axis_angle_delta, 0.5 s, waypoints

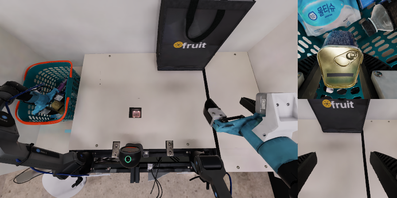R 206 -280 465, 76 2 -65, 4 -100 0, 93. L 285 486 122, -4 -17 -98, 80 -59 7, 54. Camera 112 -43 812, 30 0 -95, -1 -100 0

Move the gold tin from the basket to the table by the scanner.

left position: 1.1 -0.1 13.6; rotation: 0.55 -0.69 0.47 19.8; gripper: 1.3
